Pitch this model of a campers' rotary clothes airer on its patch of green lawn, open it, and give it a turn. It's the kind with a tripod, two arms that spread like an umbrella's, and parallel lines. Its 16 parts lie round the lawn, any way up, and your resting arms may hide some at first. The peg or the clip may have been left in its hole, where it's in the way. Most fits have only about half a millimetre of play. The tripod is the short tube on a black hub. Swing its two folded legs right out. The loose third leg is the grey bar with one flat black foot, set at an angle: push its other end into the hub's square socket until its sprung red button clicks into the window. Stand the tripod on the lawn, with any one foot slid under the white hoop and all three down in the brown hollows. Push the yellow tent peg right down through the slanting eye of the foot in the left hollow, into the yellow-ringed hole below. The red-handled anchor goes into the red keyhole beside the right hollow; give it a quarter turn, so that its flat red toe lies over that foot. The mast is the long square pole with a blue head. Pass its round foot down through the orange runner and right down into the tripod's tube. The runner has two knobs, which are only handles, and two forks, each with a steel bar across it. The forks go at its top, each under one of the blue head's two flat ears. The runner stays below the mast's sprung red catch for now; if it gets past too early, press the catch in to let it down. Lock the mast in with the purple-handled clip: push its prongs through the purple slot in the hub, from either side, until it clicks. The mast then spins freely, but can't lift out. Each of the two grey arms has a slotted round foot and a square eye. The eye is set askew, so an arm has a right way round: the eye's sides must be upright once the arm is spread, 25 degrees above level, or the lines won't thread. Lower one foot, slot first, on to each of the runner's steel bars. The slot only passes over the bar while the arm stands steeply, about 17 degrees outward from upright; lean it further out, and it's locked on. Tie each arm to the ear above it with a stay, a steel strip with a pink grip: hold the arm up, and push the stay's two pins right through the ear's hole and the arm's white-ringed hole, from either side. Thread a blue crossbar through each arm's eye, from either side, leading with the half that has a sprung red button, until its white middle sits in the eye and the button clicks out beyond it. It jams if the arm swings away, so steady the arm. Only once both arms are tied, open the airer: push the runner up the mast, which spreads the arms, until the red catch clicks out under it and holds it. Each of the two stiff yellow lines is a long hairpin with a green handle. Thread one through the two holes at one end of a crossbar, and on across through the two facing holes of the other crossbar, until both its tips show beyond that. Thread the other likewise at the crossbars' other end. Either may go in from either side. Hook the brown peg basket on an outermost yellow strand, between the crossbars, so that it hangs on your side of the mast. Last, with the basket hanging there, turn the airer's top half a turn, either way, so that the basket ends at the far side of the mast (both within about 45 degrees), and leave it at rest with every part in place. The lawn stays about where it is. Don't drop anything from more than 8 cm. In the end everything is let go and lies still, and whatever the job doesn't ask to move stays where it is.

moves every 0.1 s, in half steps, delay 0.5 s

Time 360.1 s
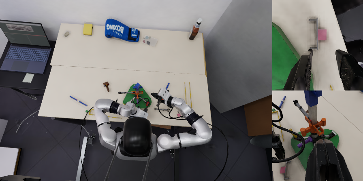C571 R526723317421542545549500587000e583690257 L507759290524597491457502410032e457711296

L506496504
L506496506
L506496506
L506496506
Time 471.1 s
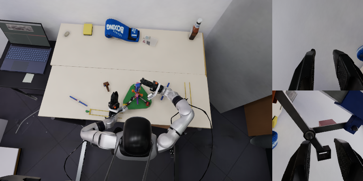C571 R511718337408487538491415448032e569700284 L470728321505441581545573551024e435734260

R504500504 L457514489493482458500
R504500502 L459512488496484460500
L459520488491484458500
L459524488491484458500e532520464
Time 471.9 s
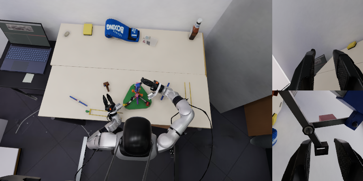C571 R511718338409487538490416447032e569700284 L454732318459458581562552559024e443743248

L463532488491484458500
L463536488489482459500e537514484
L463538488489482459500e537514486
L461538488491482458500
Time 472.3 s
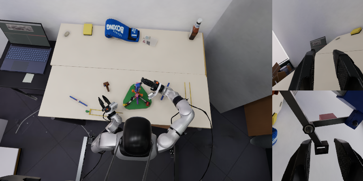C571 R512718338409487539490416447032e569700284 L446737317440475576566539564024e448745244

L461536490492484460500
L461538490491484458500
L461538492491484458500
L461542492491484458500
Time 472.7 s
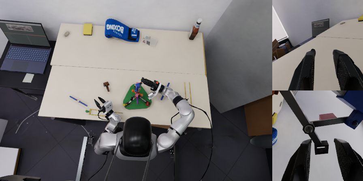C571 R512718338409487539490416447032e569700284 L439742315427496568565526571024e453747242

L461544492491484458500
L457546493489484459500
L460548494490484463500
L472538496492490472500
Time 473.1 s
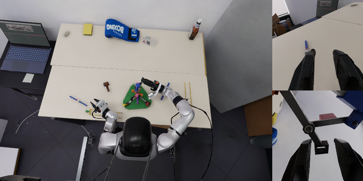C571 R512718338409487539490416447032e569700284 L431749313421517559561515578024e457749243

L480534497493494478500
L482528501495496484500
L484526505497498486500
L488520505497500490500
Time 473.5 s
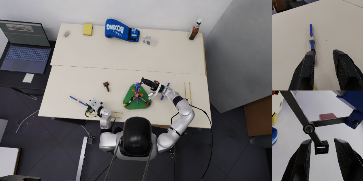C571 R512718338409487539490416447032e569700284 L422755312421538548554505584024e459749247

L492516506498500492500
L494514506498500492500
L496514506498500492500
L496514506498502492500
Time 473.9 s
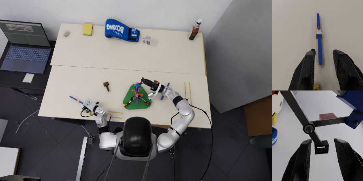C571 R512718338409487539490416447032e569700284 L417760311423548542548502587024e458749250

L496512506500502494500
L500508506
L504504506
L506500508
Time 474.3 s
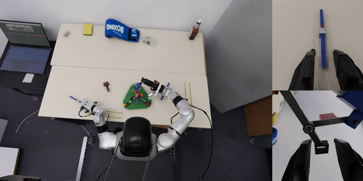C571 R512718338409487539490416447032e569700284 L414762312424552539546501589024e457749252

L508500507
L508500507
L508500507
L508500507
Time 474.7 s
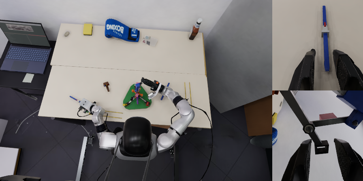C571 R512718338409487539490416447032e569700284 L413764311425554538545501589024e457749252

L508500507
L508500507
L508498507
L508498507
L508498505
L508498505
L487516517
L470528526
L469528522
L477524517
L481518517
L487510513500502502476
L497504508500502502476
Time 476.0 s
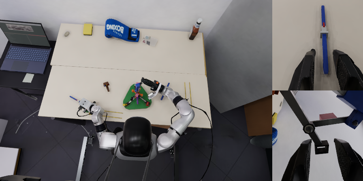C571 R512718338409487539490416447032e569700284 L410766314426554539546500589024e456749253

L502500506500502502489
L504500504500502502494
L506500504498504502494
L506500504498504502494
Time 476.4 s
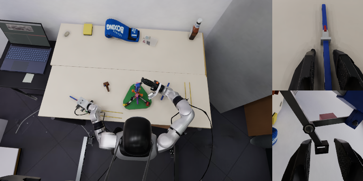C571 R512718338409487539490416447032e569700284 L406770316426555539546500589012e453748255

L506484504
L506468504
L506454506
L506450508
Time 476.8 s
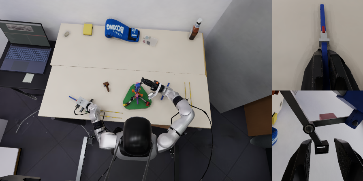C571 R512718338409487539490416447032e569700284 L406770316426555539546499589007e453747256

L508466507
L508484507
L506494506
L506494508
L506494508
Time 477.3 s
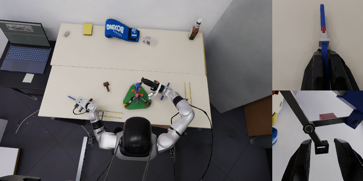C571 R512718338409487539490416447032e569700284 L405764316425555538546501589007e452747257

L506494508
L506494508
L506494508
L506496506
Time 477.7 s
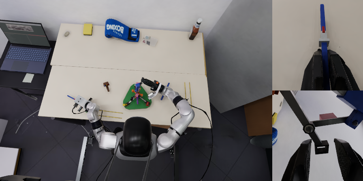C571 R512718338409487539490416447032e569700284 L405762316425555538546501589007e452747257

L504498504
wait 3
R509500491492498502500 L519478509502514504494
R519502483486498507500 L535458516502530508494
R520502475481496511500 L547452521503540512494
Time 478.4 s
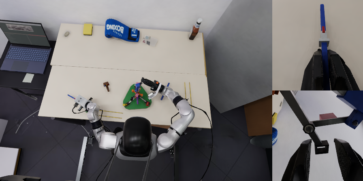C571 R512718338409487539490416447032e569700283 L406762316426554539547501588007e451746257

R514500471479494513500 L549458521503542512494
R508498469473492516500 L549466521503544510494
R504498470469492516500 L547468521503544510494
R502498468465492520491 L547472519503544510494
R500496468463492520491 L545476517503542510494
R498496468459492523495 L543478515503542510494
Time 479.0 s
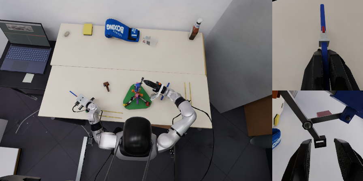C571 R516718335409486540494411455032e572699281 L412754319431549554563503578007e449746255

R498498468457490523500 L541478516503542510494
R498496472457490525500 L539478516505540510494
R498498474457490525500 L537478516505540510494
R499500478457492525500 L533476514505540512494
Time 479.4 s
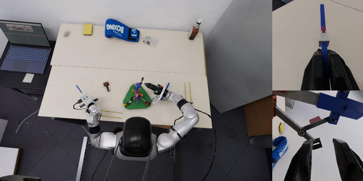C571 R517718330409484539505404473024e574698279 L420749323445544572581506558007e444744250

R501500480457492525500 L529476512505538512494
R501502482457492525500 L529476512507538512494
R501502484457492525500 L527476514507538512494
R501502486457492525500 L525474514507538512494
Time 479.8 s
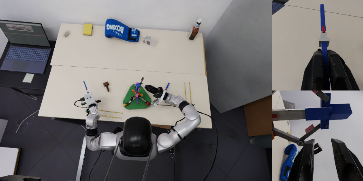C571 R517717326410482539519402497024e576698277 L428746325465540585593511534007e439740247

R503502486457492525500 L521476515507538512494
R503502488457492525500 L519478513507538512494
R503502490457492525500 L519478513507536512494
R502502492457492525500 L517478513507536512494
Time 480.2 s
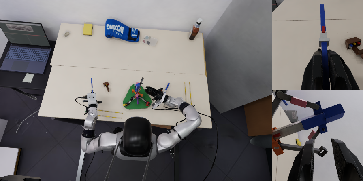C571 R517717323411479541532408521024e576698276 L435742327485536592598517509007e434735244

R502504492457490525500 L517478513505536512494
R504504494457492525500 L515478513507536514494
R506506496457492525500 L517476513507536514494
R506506498455492525500 L517474515507538512494
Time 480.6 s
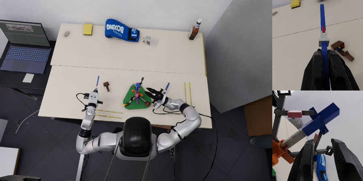C571 R518717321412477542542421544024e577699276 L441739330508534594596523483007e430729243

R504504498458492527500 L519474515507538512494
R506502502458494527500 L517476515507536512494
R506504502457494525500 L519478515507536512494
R506504506457494525500e500506502 L519476515507536514494
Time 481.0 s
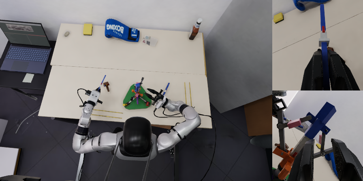C571 R519717320414476544549440563024e576700277 L447736331529533590587530461007e427725246

R508508505457494525500e504508496 L519478515507536514494
R511508511458496527500 L521478515505538512494
R507508514459494525500 L521478517505538512494
R509510515457494525500 L521478517505536512494
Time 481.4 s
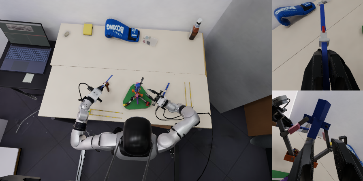C571 R519718320415474546553466578024e575700278 L453732334550533580572537441007e426722252

R509512517457494525500e517512479 L523480517505536512494
R507512522457494525500e520518475 L527480516505536512494
R501510522459492525500 L529480516503536512494
R493504524463490524500 L531480516503536512494
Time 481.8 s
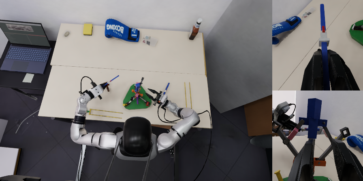C571 R520719321417474549552494585024e575701278 L460728336567534566551544426007e427719260

R491500525467490522500 L529482516503532510494
R491490523479490517500 L519488515502522506494
R487482521489494513500 L513492511500516504494
R485482519493496508500 L513488509502512502494
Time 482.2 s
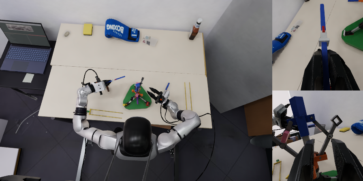C571 R523722325420476555550524583024e577704275 L467724339579538548526550417007e430717272

R483488517492496506500 L515484509502510500494
R489492515494498506500 L513486509502508500494
R491494513494498504500 L513484509504506500494
R491494513494498504500 L512486507504506500494e509480513
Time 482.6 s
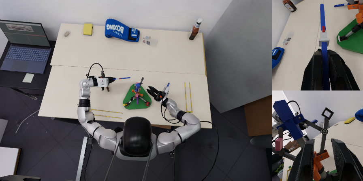C571 R522724329420477556543545579024e579710271 L473722341584543533508551414007e435715281

R491494511494498504500 L512484507504508500494e509478513
R491496511496498504500 L512482507504508496494
R494494506 L506484508502504494494
R496496504 L502486504
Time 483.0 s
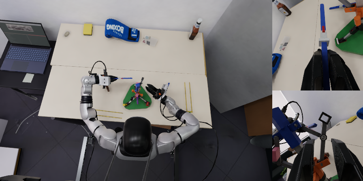C571 R520723332420477556540550577024e579713271 L476721342585545528501552414007e438713285

R498496500 L500484504502498494494
R498496500 L502484504504498494494
R498496498 L500484504504498496494
R498496498 L500484504504498496494
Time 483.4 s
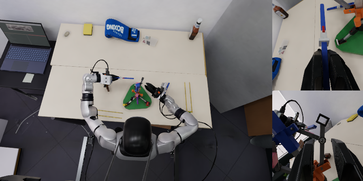C571 R518723334420477556538553575024e578715272 L478720342585546524496552415007e440710287

R498494498 L500484504
R498496498 L500484504504498494494
R498496498 L498486504502498494494
R498496498 L498486504502498494494
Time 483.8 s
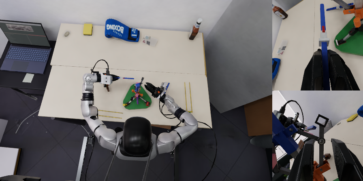C571 R518723334420478556538554575024e578715272 L478720342585546524496552415007e440710287

R498496498 L498484504504500494494
R498494498 L498484504504498494494
R498496498 L500484506504498494494
R498496498 L502482506504500494494
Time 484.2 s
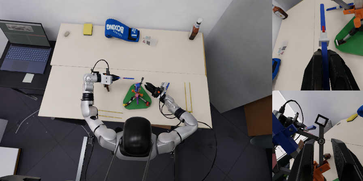C571 R518723334420478556538554575024e578715272 L478720342585546524496552415007e440710287

R498498498 L500482506504498494494
R498498498 L500482504504498494494
R498498498 L500484504504498496494
L500484504504498494494
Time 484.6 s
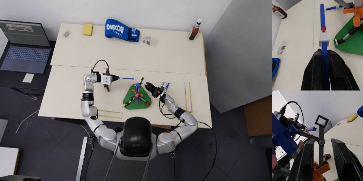C571 R519723334421477556538553575024e578715272 L478721342585547524495552415007e440710287

R498500496 L498484504502498494494
R498500496 L498484504
L498484504
R498498498 L498482506504498494494
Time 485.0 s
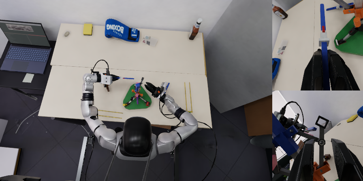C571 R519723334421477556538554575024e578715272 L478720342585546524495552415007e440710287

L500482506504498494494
R488496507 L500482506504498494494
R479494513498500500500 L500482504504500494494
R477494517 L500482504504500494494
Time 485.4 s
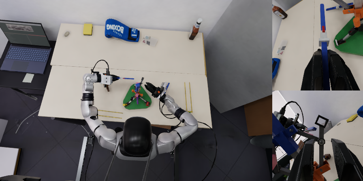C571 R519723334421477556538554575024e578715272 L478721342585547524496551414007e440711287

R483494515 L500482504504500494494
R487494513e490520503 L502482504504498494494
R489494513e492524500 L502480506504498494494
R487492511 L502480506504500494494
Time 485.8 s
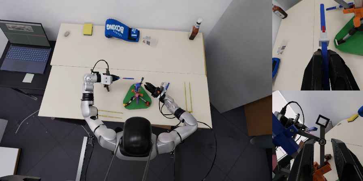C571 R517722334421477556537554575024e577716272 L478721342585547524496551414007e440711287

R487488513 L500482506504498494494
R489494509 L500484504504498494494
R492494506502498498476e494514500 L500484504504498496494
R496494502502498498476e496512498 L500484504504500496494
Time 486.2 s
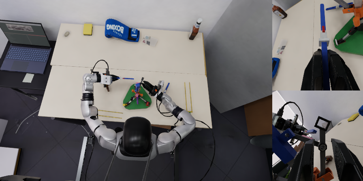C571 R514723336421478557537556574024e575717274 L478721342585547524496551414007e440710287

R500496502502500498490 L500484504504498494494
R500496500502500498493 L498484504504498494494
R500496500502500500493 L500482504504498494494
R500496500502500500493 L500482506504498494494
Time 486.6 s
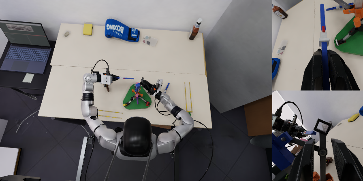C571 R512722338421478556537556574010e574719275 L478721342585546524496552414007e440710287

L500482506504498494494
L500482504504498494494
L500482504504498494494
L500482504504500494494
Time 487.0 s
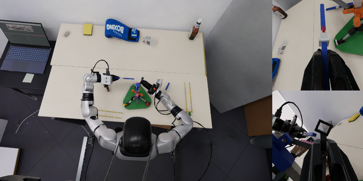C571 R512721338420478556537556574007e574721274 L478721342585547524495552414007e440711287

L498482506504500494494
L498482506504498494494
L500482504504498494494
L502482504504498494494
L500482504504498494494
L498484504504498494494
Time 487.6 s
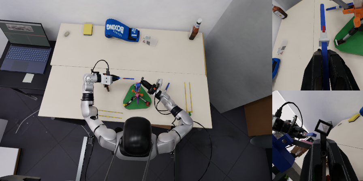C571 R512721338420478556537555575007e574721274 L478721342585547523495551414007e440711287

L498484504504498494494
L498482504504498494494
L500482506504498494494
L500482504504498494494
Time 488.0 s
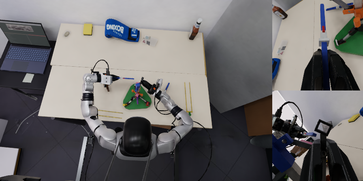C571 R512721338420478556537555575007e573720275 L478721342585546524495552415007e440710287

R490500503500482500493 L500482504504498494494
R482500505500466500493 L500482504504500494494
R481504509498460500493 L498482506504498494494
R484506507494464500493 L498482506504498494494
R488506505494470500493e462506528 L500482504504498494494
R488504503496472500493e458506529 L500482504504498494494
R488504503498470500493 L500482504504500494494
R486504503498470498493 L500482506504500494494
